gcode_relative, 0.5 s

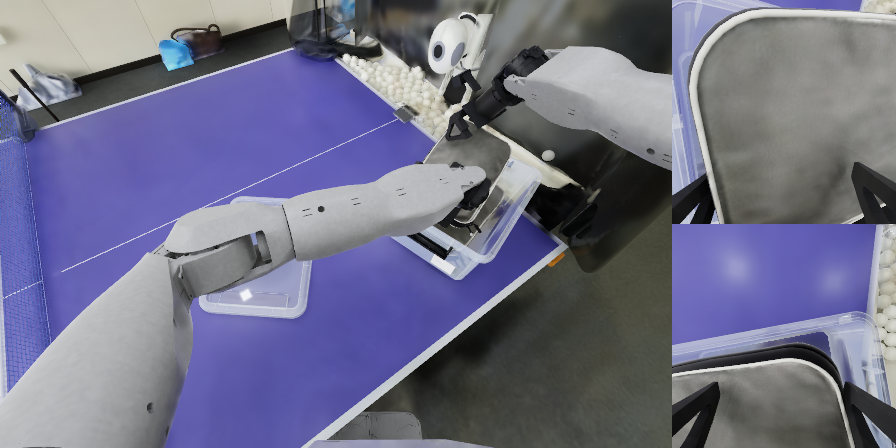R 795 -270 302, 32 24 -92, 62 -79 1, 90. L 616 -213 241, 55 -21 -81, 63 -54 56, 90. Base. Head 0 56. Camera 159 59 819, 55 0 -84, 0 -100 0

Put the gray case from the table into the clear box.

T1 G91 G1 X-10.2 Y-4.3 Z-5.5 A0.2 B0.8 C1.7 S89.4
T2 G91 G1 X10.2 Y-1.8 Z11.3 A-0.2 B-1.5 C2.4 S89.4
